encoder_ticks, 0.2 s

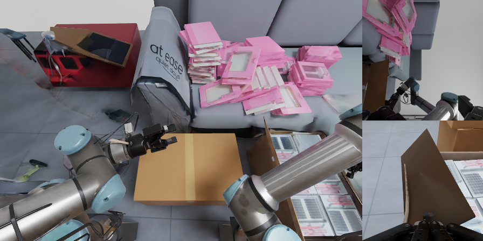R joints 28 -40 80 -102 -125 -47, 269 -856 -40, -69 7 -72, 9 100 0, 0. L joints 42 -111 139 -28 -248 -90, 323 -1 283, 34 -94 0, 0 0 100, 87. Camera 67 -28 778, 53 2 -85, 2 -100 -1
2367,1589,2958,893,621,1510,0,2527,789,3629,1726,-773,1026,87

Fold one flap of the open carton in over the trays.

2373,1585,2996,863,626,1518,0,2527,789,3629,1726,-773,1026,87
